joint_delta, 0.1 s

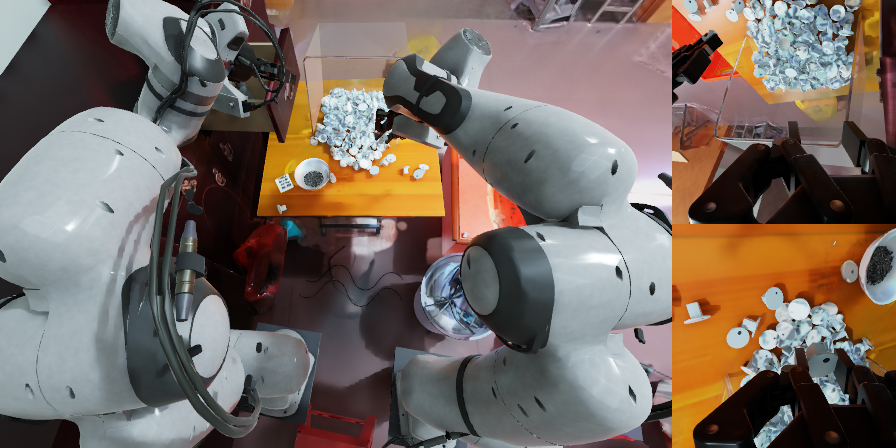R joints -11 17 25 -107 23 129 -6, 623 2 158, 5 44 -90, -7 90 43, 30. L joints 6 -9 7 -118 -43 129 53, 616 250 348, 52 -44 -73, 40 88 -25, 44. Camera 67 0 845, 36 12 -92, 16 -98 -7

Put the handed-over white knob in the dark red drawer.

R472557535627605277484470 L463399500327379525663491
